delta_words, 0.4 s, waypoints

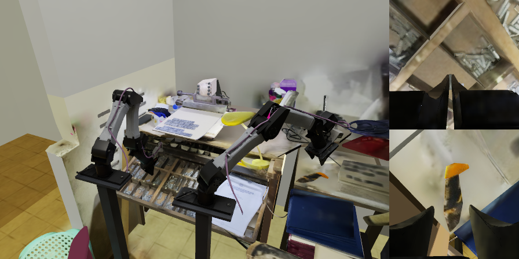R 581 669 958, 52 81 27, 43 2 -90, 52. L -243 879 1128, 55 81 19, 36 -2 -93, 3. Camera 683, 0 47 88, 100 0 0

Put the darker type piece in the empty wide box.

R right 0 close 1 L left 3 down 4 near 1 tipleft 1 close 3
